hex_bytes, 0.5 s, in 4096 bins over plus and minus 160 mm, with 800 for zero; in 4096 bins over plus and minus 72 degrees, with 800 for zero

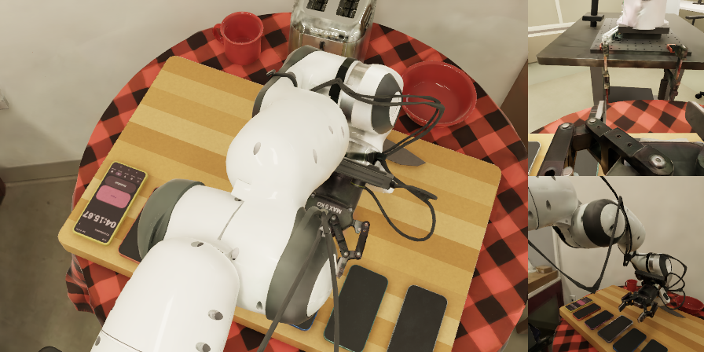R 64 965 366, -39 27 -88, -91 0 41, 88. Camera 1146, 0 88 48, 100 0 0

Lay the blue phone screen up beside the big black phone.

A178A569180157C7F8000
